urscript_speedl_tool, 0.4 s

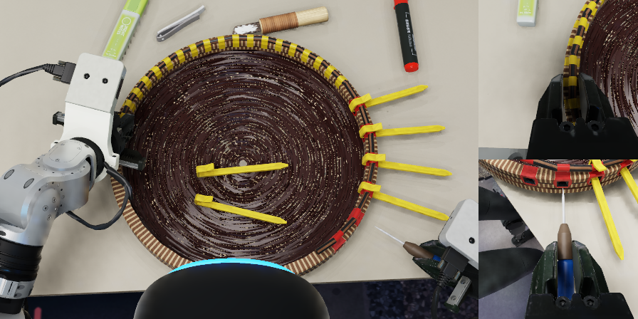R 201 808 197, -64 65 40, 54 2 84, 13. L -149 818 369, 19 68 71, 97 0 -26, 14. Camera 864, -1 93 36, 100 1 0

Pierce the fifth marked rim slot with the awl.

speedl(in_tool([0.118, 0.023, 0.043, -0.04, 0.10, 0.05]), a=5) # right
rq_move(255) # right
speedl(in_tool([0.000, 0.000, 0.000, 0.00, 0.00, 0.00]), a=5) # left
rq_move(255) # left
